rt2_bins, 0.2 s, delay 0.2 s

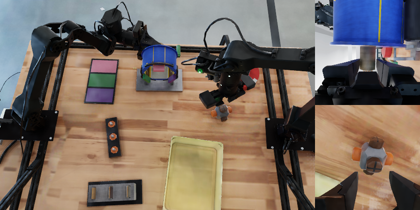R 81 -224 111, -16 -11 -98, 46 -89 2, 37. L 289 18 130, -32 -95 1, 1 -1 -100, 30. Camera -232 -10 863, 37 3 -93, 4 -100 -1

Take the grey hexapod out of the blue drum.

0 126 126 126 139 103 124 136 128 128 128 128 128 128 255
